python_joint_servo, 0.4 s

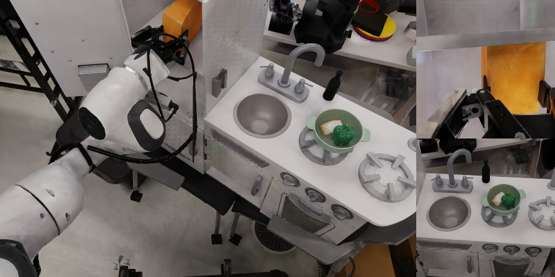R joints 55 82 -72 -93 42 193 41, 867 -2 472, 90 -43 -12, 43 90 5, 52. Camera 199 -70 1064, 51 -1 -86, -2 -100 0
arm.servo_j([0.963, 1.438, -1.252, -1.619, 0.738, 3.375, 0.709])
arm.gripper.move(0.052)

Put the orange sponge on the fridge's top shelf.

arm.servo_j([0.969, 1.434, -1.248, -1.625, 0.740, 3.374, 0.698])
arm.gripper.move(0.014)
